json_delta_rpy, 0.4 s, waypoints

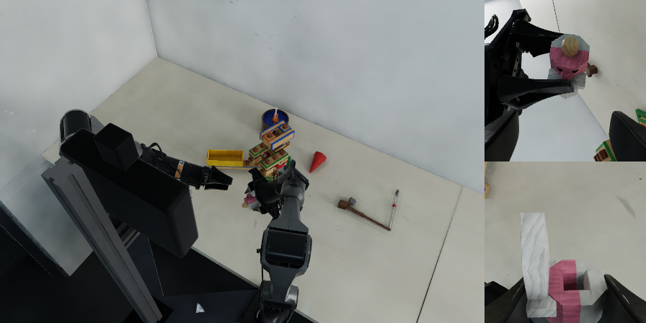R 212 -93 154, 0 54 -84, -42 -76 -49, 49. L 199 -3 185, 36 -89 -26, 22 35 -91, 65. Camera -346 -411 1176, 51 33 -79, 53 -85 -1

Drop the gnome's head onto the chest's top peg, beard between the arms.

{"right": {"position": {"x": -8.2, "y": 23.7, "z": -6.6}, "rotation": {"roll": 0.2, "pitch": 0.7, "yaw": 1.1}, "grip": 0.07}, "left": {"position": {"x": -27.4, "y": -1.6, "z": -19.8}, "rotation": {"roll": 4.8, "pitch": 0.2, "yaw": -1.0}, "grip": 0.67}}
